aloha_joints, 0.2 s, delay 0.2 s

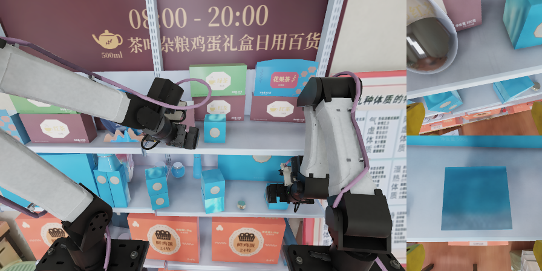R joints -3 141 28 64 -3 -4, 342 -260 106, 66 2 -75, 4 -100 1, 94. L joints -33 67 33 -8 -20 -12, 302 118 371, 77 -10 -62, -19 -98 -7, 93. Camera -246 0 670, 88 6 -47, 5 -100 -2
[-0.583, 1.170, 0.581, -0.136, -0.352, -0.204, 0.99, -0.054, 2.456, 0.488, 1.117, -0.061, -0.076, 1.00]

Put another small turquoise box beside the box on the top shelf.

[-0.268, 1.140, 0.811, -0.797, -0.018, -0.002, 1.00, -0.054, 2.538, 0.550, 1.172, -0.064, -0.061, 1.00]
